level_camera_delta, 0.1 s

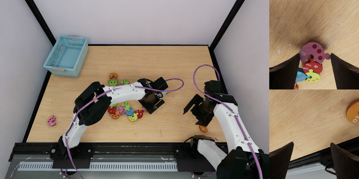R 296 760 278, -2 97 22, 74 16 -65, 75. L 77 817 356, 23 96 18, 61 0 -79, 62. Camera 849, 0 86 50, 100 0 0

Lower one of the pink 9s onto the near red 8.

R523508485492528496501 L499494500502501498486
